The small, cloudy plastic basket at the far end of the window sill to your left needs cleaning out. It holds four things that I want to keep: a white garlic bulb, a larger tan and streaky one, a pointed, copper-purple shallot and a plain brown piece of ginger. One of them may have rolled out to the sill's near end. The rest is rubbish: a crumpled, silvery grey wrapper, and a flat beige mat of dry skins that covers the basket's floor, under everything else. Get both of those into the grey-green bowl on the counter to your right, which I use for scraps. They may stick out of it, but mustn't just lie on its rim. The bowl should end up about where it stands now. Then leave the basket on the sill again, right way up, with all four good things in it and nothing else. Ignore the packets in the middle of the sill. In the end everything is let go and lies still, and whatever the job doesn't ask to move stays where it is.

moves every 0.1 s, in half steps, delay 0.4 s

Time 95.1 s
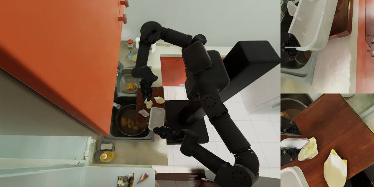C562 R517755364503600495580495440025e521648430 L530763303450581532492532406002e609656237

R533502463504538501490e498532498
R535502461504538499490e495542497
R538500454500538498490
R534498457502538500490
R537498459504536499490
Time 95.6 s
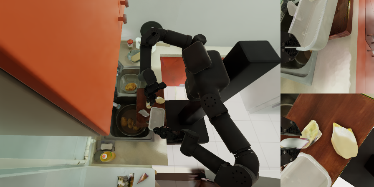C562 R523754354500600498553498415025e520651428 L530763303450581532492532406002e609656237

R536498457502536502490e500542472
R536498457502538502490e502548469
R539504458502538498490
R535506461502538498490
R526524470502526500490
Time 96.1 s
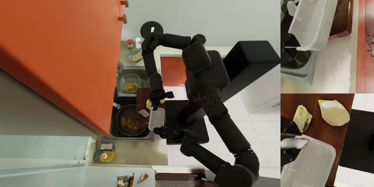C562 R531753342499600502516502401025e520659423 L530763303450581532492532406002e609656237

R525540476502514500490
R511558490502506500490e511566488
R510566499
R505558505
R505546505
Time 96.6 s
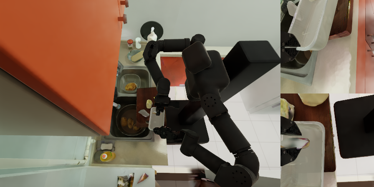C562 R537756334499600503490503401025e521667415 L530763303450581532492532406002e609656237

R502528502
R502514500e509530507
R502506498500500500514e507524505
R504504499500502498512
R500502500500502500510
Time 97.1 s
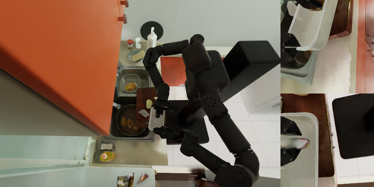C562 R538768334500600503488503401025e523678414 L530763303450581532492532406002e609656237

hold
hold
hold
hold
R498452500
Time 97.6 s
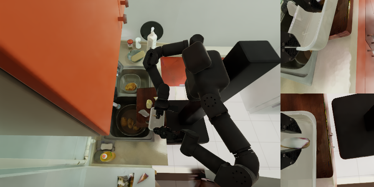C562 R539769334500600503488503401035e523681415 L530763303450581532492532406002e609656237

R500404498
R497402490
R497428492
R498466498
R498488498
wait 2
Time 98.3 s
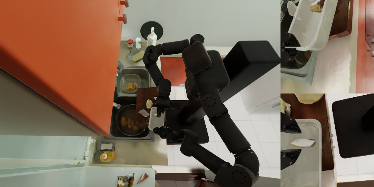C562 R539755333500600504487504401036e522676415 L530763303450581532492532406002e609656237

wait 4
R493502509498482500500
R489504520496466499500
R480506527498462500508
R477506525498462500508
R477506523496462501509
R475506526498464500506
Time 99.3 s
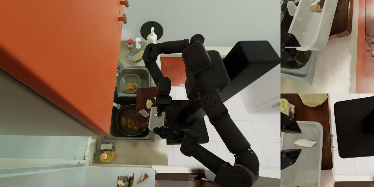C562 R538752335500600502501502400036e521673418 L530763303450581532492532406002e609656237

R477506525498462500507
R477506523496462501505e500498518
R475506526498464500507e500502514
R481506523498464498506
R481506521496462499508
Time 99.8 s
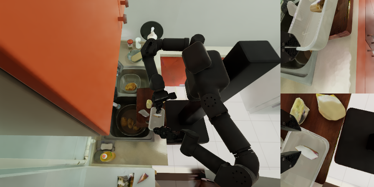C562 R535753341501600499536499407047e520669425 L530763303450581532492532406002e609656237

R477506523496462501506
R477506525498462500507
R479506525498462500505
R479506523498462500507
R481504521496460499505
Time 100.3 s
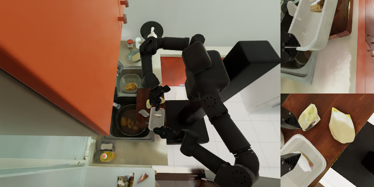C562 R531755347503600497564496423055e520668427 L530763303450581532492532406002e609656237

R480502519496462499507
R485504520498462498506
R493502509498478500500
R495500505498482498505
R491502511498476498500
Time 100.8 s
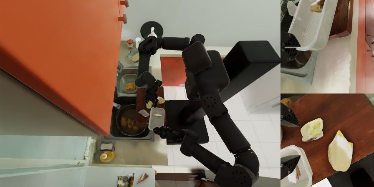C562 R526756354505600495587494451064e520667426 L530763303450581532492532406002e609656237

R491502509498478498500
R500502502498488498500e498482500
R500502502498490498505e496468503
R490500514501484504505
R492502513500484502500
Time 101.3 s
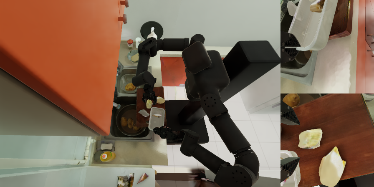C562 R523757358506600495596493474071e520669425 L530763303450581532492532406002e609656237

R497502508498484498500
R497502506498486498500e497470505
R501500504500492498500e496452501
R489498510503496504500
R495500505
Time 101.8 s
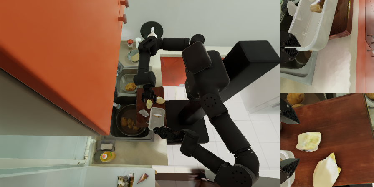C562 R521757359507600495599492486075e520667425 L530763303450581532492532406002e609656237

hold
hold
hold
R509528505
R520554511
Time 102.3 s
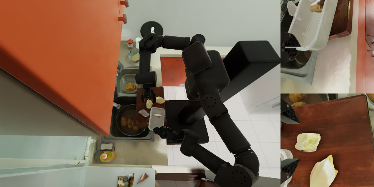C562 R521757360508599494599491491075e520663426 L530763303450581532492532406002e609656237

R520566513e502518502
R511564507e501512494
R501546506
R503534504
R502518500
R502508500
